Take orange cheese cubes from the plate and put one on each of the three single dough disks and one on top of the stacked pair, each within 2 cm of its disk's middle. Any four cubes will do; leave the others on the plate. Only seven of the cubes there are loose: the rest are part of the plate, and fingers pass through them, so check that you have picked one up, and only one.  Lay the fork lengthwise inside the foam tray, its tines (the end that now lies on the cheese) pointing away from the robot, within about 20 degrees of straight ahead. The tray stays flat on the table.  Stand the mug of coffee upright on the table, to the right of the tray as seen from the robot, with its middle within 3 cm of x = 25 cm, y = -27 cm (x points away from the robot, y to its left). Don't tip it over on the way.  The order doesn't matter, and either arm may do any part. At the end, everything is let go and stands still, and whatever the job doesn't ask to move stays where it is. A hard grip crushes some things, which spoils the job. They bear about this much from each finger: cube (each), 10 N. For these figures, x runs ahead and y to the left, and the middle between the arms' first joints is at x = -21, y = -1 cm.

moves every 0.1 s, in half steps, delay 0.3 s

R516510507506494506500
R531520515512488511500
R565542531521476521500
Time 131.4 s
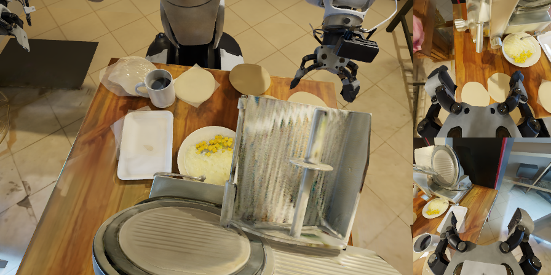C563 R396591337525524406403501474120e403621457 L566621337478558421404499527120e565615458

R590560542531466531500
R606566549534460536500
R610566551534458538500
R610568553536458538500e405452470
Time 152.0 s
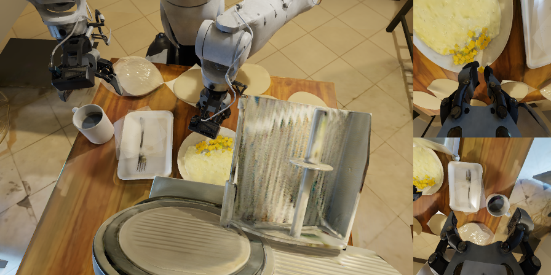C563 R433625338507589454401500486119e366571414 L503655339491597479408499538010e558603413

hold
L495500518500504500500
L490500536500508500500
L480506579502518500500
L473506611502526500500
L468506629502530498500
L468506635500532498500e549496528
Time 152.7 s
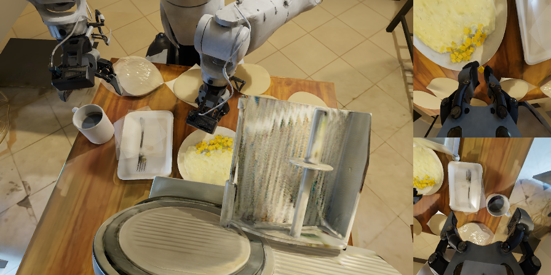C563 R433625338507589454401500486119e366571414 L501655343489597478409500542010e561603415

L468508635500532500500
L466510633502530500500
L476532593502520500500e521496513
L487552555502512500500e516494505
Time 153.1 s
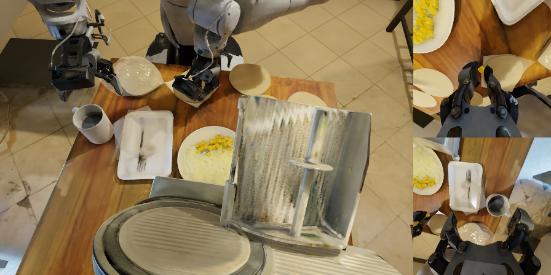C563 R433625338507589454401500486119e366571414 L495655368486597480420500560010e571603420

L501546520500506498500
L504532506
L502518502
L502508504e504494492
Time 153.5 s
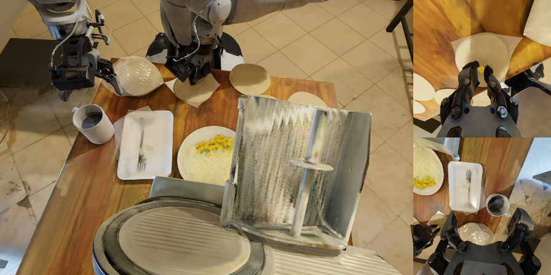C563 R433625338507589454401500486119e366571414 L490662384483597483429500570010e575603423

L502504504e504492490
hold
hold
hold
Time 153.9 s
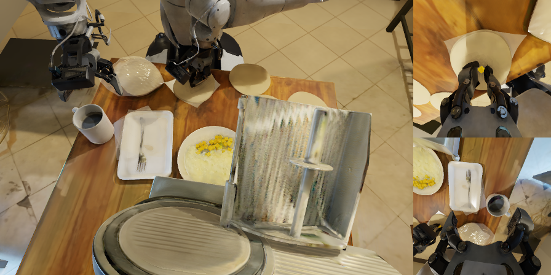C563 R433625338507589454401500486119e366571414 L491665385483597483429500571010e575603423

hold
L500500500500500500508
L500500500500500500508
L500500500500500500505
hold
